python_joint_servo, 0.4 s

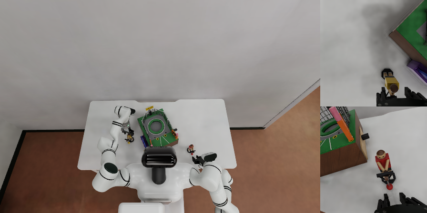R joints -40 105 -97 -96 -101 -48 121, 192 -258 48, 54 38 -75, 30 -92 -25, 29. L joints -50 -108 83 63 153 109 183, 356 238 133, -8 5 -100, -36 -93 -2, 47. Camera -129 -25 1441, 48 2 -88, -1 -100 -2
right.servo_j([-0.696, 1.836, -1.694, -1.673, -1.764, -0.832, 2.104])
right.gripper.move(0.029)
left.servo_j([-0.866, -1.882, 1.446, 1.104, 2.669, 1.902, 3.190])
left.gripper.move(0.047)

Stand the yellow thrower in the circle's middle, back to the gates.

left.servo_j([-0.966, -1.848, 1.479, 0.877, 2.608, 1.824, 3.226])
